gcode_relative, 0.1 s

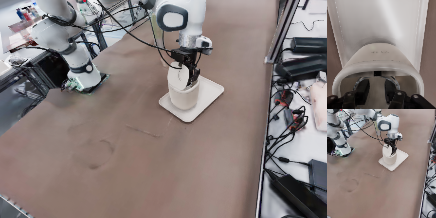R 610 39 109, -7 -24 -97, 92 -38 3, 27. Camera 841 -536 651, -36 56 -75, 90 41 -12

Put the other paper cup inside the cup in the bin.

G91 G1 X0.6 Y0.2 Z2.0 A0.0 B0.0 C0.0 S26.9
